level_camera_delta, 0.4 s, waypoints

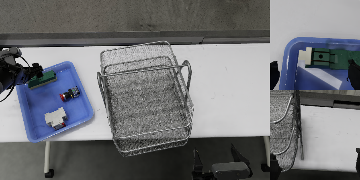R 231 610 166, -3 28 96, 100 -8 5, 100. L -425 647 462, -28 81 52, 89 1 46, 88. Camera 751, 0 85 53, 100 0 0

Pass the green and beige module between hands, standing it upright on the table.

L485547529500500500499
